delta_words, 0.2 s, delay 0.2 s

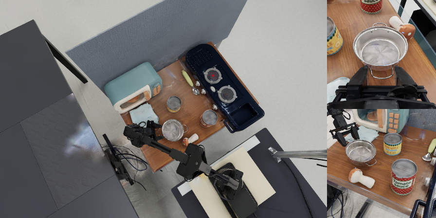R -23 830 101, 69 72 5, 16 -8 -98, 37. Camera 889, 0 97 24, 100 0 0

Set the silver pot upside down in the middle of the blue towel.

R left 24 up 58 away 2 tipnear 19 cw 8 tipleft 41 close 37
